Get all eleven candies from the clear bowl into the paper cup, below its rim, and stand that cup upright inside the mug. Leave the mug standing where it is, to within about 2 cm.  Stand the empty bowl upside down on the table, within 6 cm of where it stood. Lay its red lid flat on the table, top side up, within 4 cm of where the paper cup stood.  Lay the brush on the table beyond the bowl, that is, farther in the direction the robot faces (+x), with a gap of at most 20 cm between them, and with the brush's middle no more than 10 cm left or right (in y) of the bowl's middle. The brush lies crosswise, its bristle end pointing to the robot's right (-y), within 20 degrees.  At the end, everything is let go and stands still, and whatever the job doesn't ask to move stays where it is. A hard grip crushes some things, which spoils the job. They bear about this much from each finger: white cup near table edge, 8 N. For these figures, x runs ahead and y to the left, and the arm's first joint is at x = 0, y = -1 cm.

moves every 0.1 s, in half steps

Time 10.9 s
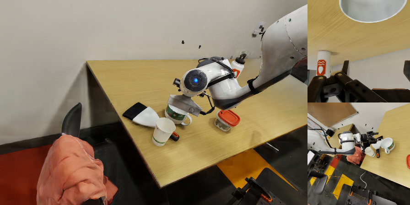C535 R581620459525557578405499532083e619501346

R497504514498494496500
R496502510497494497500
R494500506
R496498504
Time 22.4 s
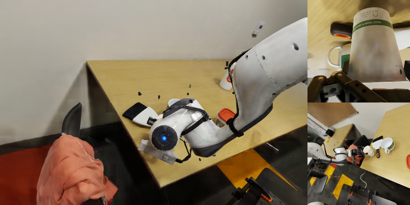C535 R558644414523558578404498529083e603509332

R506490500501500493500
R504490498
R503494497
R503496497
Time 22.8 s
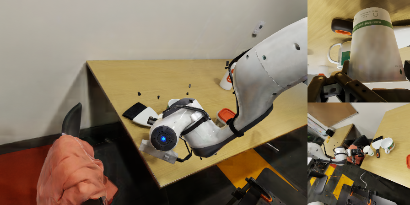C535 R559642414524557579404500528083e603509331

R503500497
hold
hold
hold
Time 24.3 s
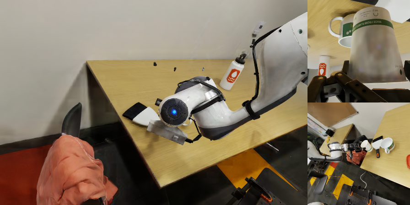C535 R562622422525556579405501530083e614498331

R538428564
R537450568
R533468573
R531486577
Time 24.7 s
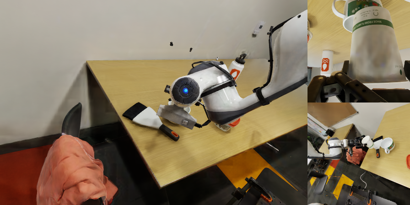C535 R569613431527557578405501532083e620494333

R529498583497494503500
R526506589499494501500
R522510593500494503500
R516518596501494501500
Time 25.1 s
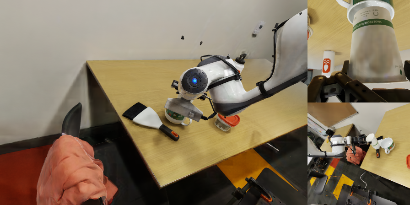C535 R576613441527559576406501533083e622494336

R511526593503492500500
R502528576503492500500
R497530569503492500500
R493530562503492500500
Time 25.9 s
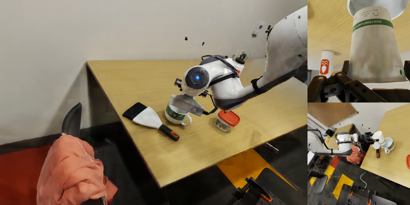C535 R581618454527559576405502532083e620498343

R488518538504494501500
R488518538504494501500
R490518540503494503500
R491520541503494503500
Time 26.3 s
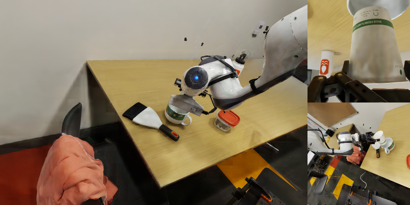C535 R582618456528559576406502533083e619500344

R491518538503492503500
R489516534504492501500
R487514529504494501500
R485512527503494503500
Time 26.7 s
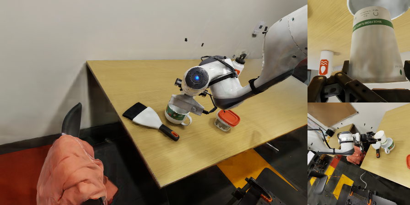C535 R583619457527559576405502532083e619500345

R484512526503494503500
R485512524503494503500
R489512523503496503500
R493510516
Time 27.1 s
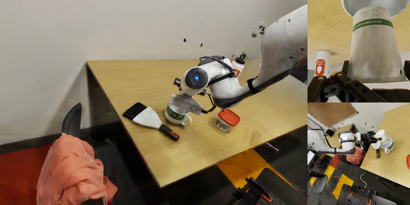C535 R581620460525558577405501530083e618502346

R495506509
R497502503
hold
R500496497
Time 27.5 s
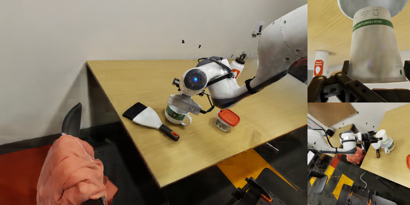C535 R580621461525558578405501530083e617503346

R501496496
R501496496
R501496496
R501496496
R501496496
R501496496
R501496496
R501512496
R501528496
R503552494
R503574494
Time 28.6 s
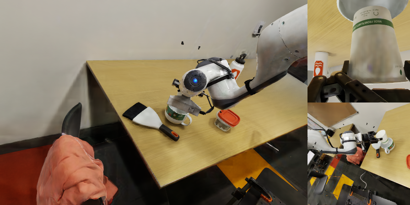C535 R581623460524558578405500530083e616504347

R501590496
R499590501
R493572507
R488560510
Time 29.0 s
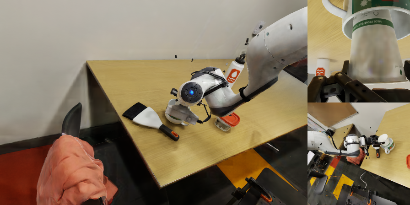C535 R582634459525559577405501530083e612509349

R488552510
R488546510
R489542509
R490538507
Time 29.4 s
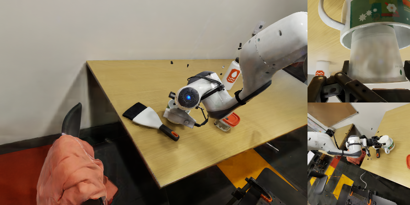C535 R582639459525558577405501530083e609513350

R490532507
R490532507
R490532507
R492534506
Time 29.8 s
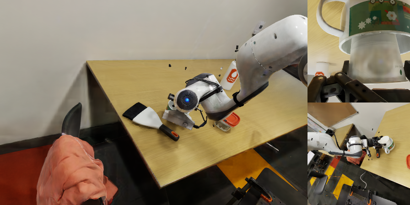C535 R582641459525558578405501530083e608514351

R492532506
R492526506
R492520506
R492518506
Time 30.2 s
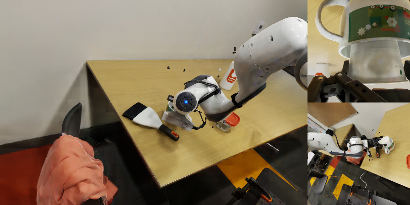C535 R582643459525558578405501530083e608516351

R492516506
R494516506
R494516506
R497512506500500500505
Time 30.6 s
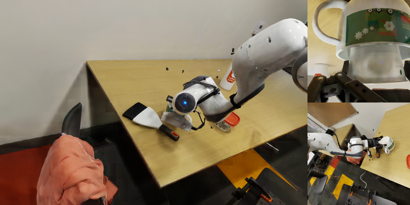C535 R581644460525558578405501530083e607517352

R499506504500500500505
hold
hold
hold
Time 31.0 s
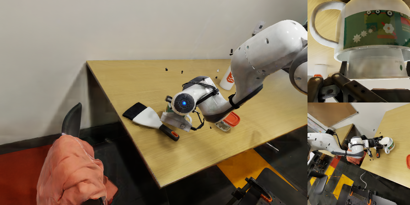C535 R581645460525558578405501530088e607518352

hold
R503498497
R503498497
R503498497
R503498497
R503498497
R503498497
R503498497
R503498497
R503498497
R503498497
R503498497
R503498497
R503498497
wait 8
R493500485
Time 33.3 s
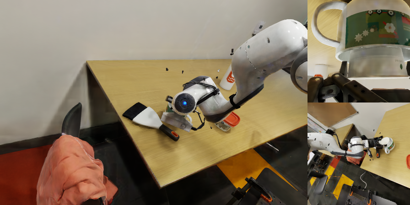C535 R581645460525558578405500530088e607517352

R488498466
R482484447
R479468433
R483446437497494494463
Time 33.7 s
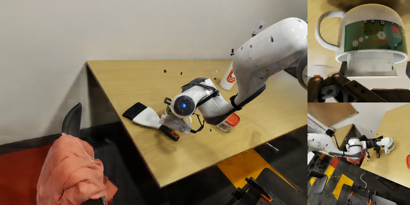C535 R577644453523558578404500528086e607514349

R489432445491488492463
R499422460481478485466
R505418474474472478476
R502426474467466477486
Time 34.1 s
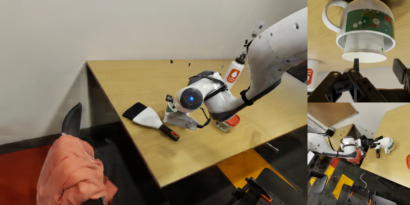C535 R575633448518562576402508516052e613505345

R499436472464464477500
R489454462463462475500
R479468450463460475500
R469486440463460475500
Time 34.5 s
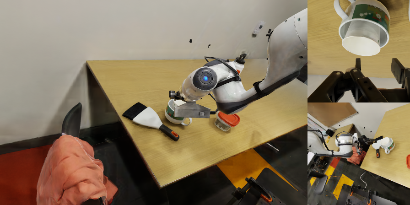C535 R572626443512573568402521494050e622498344

R463498434463460475500
R463512437463460475500
R463518443463460475500
R471528453464460477500
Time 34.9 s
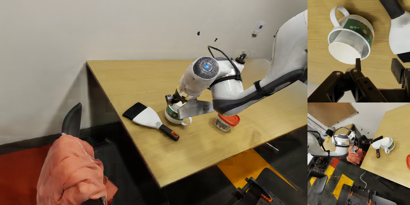C535 R566626433509582556409530470050e625495343

R474536461463460478500
R479546469463460478500
R482554475463460478500
R487568485464460477500
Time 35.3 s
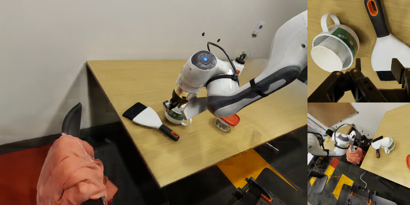C535 R563631427508590543422532447050e626496346

R487578493464462477500
R487566505474472484500
R486564512477478486500
R488560513480480486500
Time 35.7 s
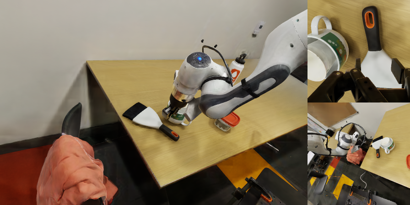C535 R563638425510594533434531431050e626500351

R488556513480482486500
R488552513483486489500
R488548513484490490500
R488544513486492492500
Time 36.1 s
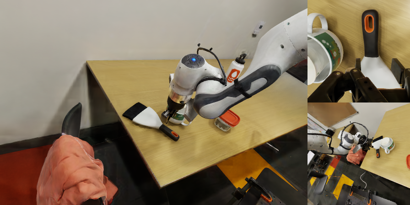C535 R563643425512595528442530424050e625503355

R489540512487492493500
R489540512486492495500
R490540510486492495500
R490534510489496495500
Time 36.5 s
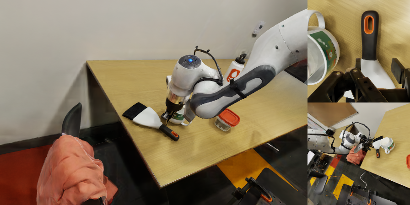C535 R563646425513596525447528420050e624505357

R490528510490500496500
R489524509491502497500
R490520507493502499500
R492520509493502499500
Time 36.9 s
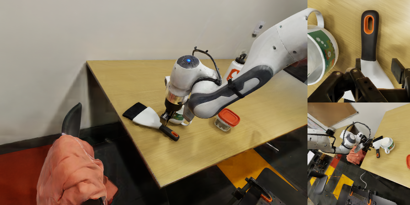C535 R563647425514596524449528419050e624506358

R493520507493502499500
R493518507494502500500
R493514507
R496508504
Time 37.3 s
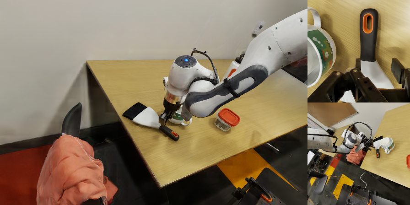C535 R562649426514597522448526419050e623508360

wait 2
R501494499
R503496497
R503496497
R504496498
R504496498
R504496498
R503496497
R503496497
R507504504496500502500
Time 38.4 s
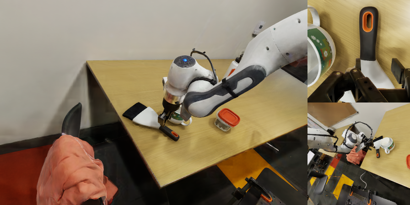C535 R562650426514597521448525419050e623509360

R512514508490498504500
R516536518485498507500
R516554524482496510500
R510556521485498510500
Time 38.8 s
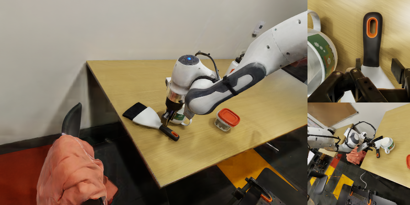C535 R566652428512598515448519417050e625510363

R496560518490498510500
R486558514495498509500
R479554510499498507500
R479550510500498506500
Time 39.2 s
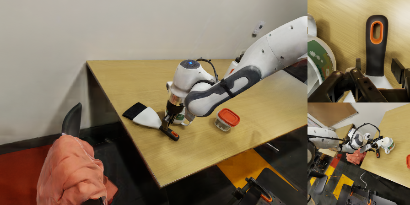C535 R567659429510599511448515416050e626514368

R480544512
R483534515
R485532516
R488532516
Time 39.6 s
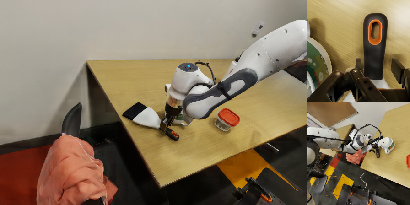C535 R566662429510599510448514416050e625517369

R489534517
R490534516
R492530517
R492524517
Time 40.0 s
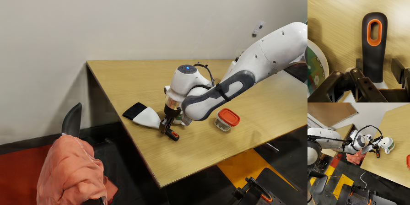C535 R566664429509599510448513416050e625518370

R491520519
R492518517
R493516516
R496512510
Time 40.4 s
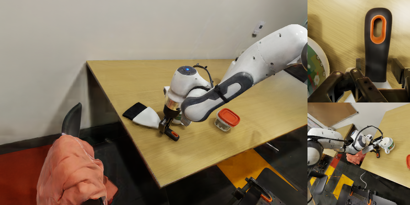C535 R565666430508599511448513416050e624520371

R497506506
hold
hold
R499496499
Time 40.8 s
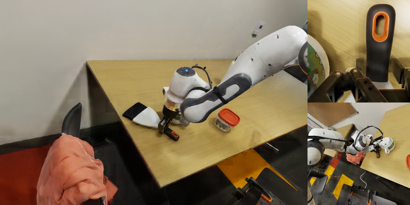C535 R565667431508599512449514415050e624521371

R501496499
R503498497
R504498498
R504498498
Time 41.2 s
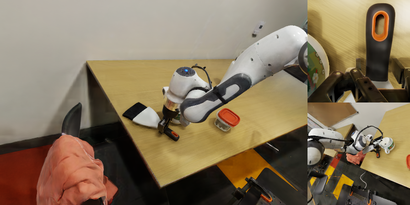C535 R565667431508599512449514415050e624521371

R503498497
R503498497
R503498497
R503498497500500500460
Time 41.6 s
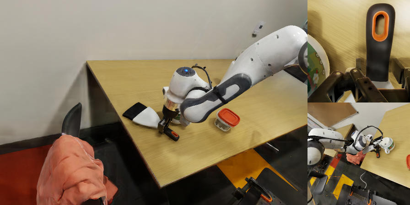C535 R565667431508599512448514416049e624521371

R503498497500500500460
R503498497500500500460
R503498497500500500464
R503498497500500500465
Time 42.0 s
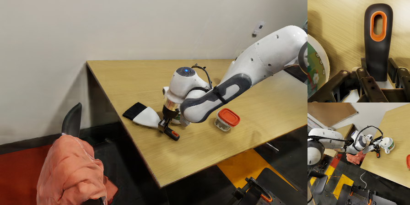C535 R565667431508599512448514416036e624521371

R503498497500500500465
R503498497500500500465
R503498497
R503498497
R503498497
hold
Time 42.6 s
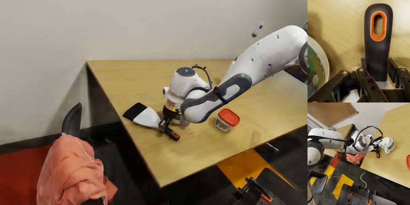C535 R565667431508599512448514416036e624521371

R500478500
R499460501
R497420503
R497386500
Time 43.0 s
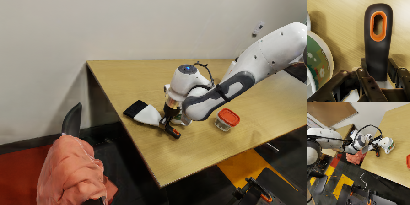C535 R565662432508599514448516416036e625517369

R501360496497502500490
R504348493494504500490
R513356493493506499490
R517368497492508500490
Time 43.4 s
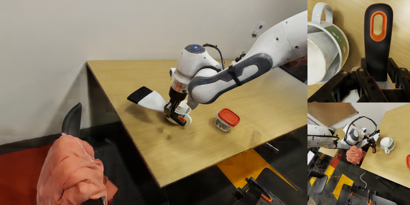C535 R565641433509598515445517418036e631506363

R523390502492512500490
R527406509492514503490
R532424519492518503490
R536436526492522503490
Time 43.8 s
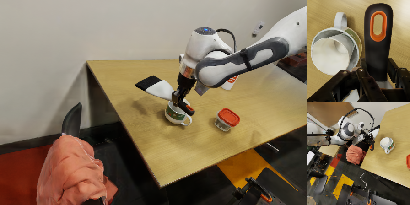C535 R570627437511598514438518424036e636500358

R540450536492528503490
R541460544492534503490
R544474556493540504490
R545484565493544504490
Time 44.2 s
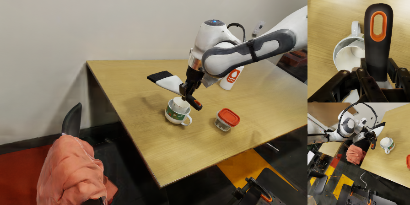C535 R579621443513599512426517435036e639498358

R547492570494546506490
R546498574494546506490
R543504577493546504490
R541508578493548504490
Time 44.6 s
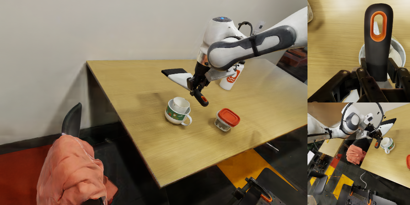C535 R590619453515598509413517454036e641499360

R540510580493548504490
R539512581494548506490
R539512581494548506490
R540512583493548507490
